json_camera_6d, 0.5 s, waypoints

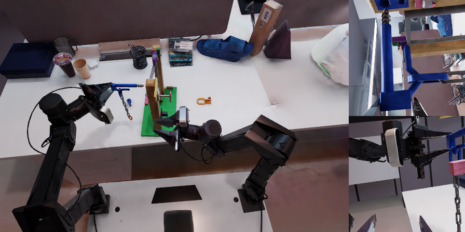R -61 35 721, -96 -20 -20, 3 -78 62, 37. L -223 -97 712, 72 -59 37, -2 51 86, 28. Camera 863, -2 -52 -85
{"right": {"position": [-0.061, 0.035, 0.721], "rotation": [0.282, -0.593, -0.754, 0.027, -0.781, 0.624], "gripper": 0.037}, "left": {"position": [-0.223, -0.097, 0.712], "rotation": [0.692, 0.628, -0.356, -0.024, 0.513, 0.858], "gripper": 0.028}}

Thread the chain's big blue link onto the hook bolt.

{"right": {"position": [-0.061, 0.036, 0.721], "rotation": [0.277, -0.598, -0.752, 0.033, -0.776, 0.629], "gripper": 0.038}, "left": {"position": [-0.222, -0.098, 0.713], "rotation": [0.690, 0.631, -0.355, -0.026, 0.512, 0.858], "gripper": 0.000}}
